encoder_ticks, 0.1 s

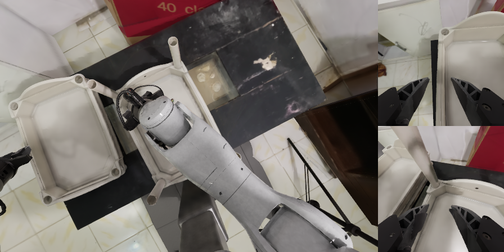R joints -88 -96 69 -70 3 37 3, 408 37 143, 47 35 -81, 38 -91 -16, 49. L joints 85 -57 -85 -60 -17 34 -15, 429 442 142, 50 4 -87, -3 -100 -7, 47. Camera 251 -82 767, 4 -2 -100, -42 -91 0
1045,958,2837,1248,2077,2473,2079,49,3012,1396,1077,1367,1859,2432,1877,47

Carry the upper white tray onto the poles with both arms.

1078,958,2769,1266,2196,2434,2013,50,3012,1396,1077,1367,1859,2432,1877,48
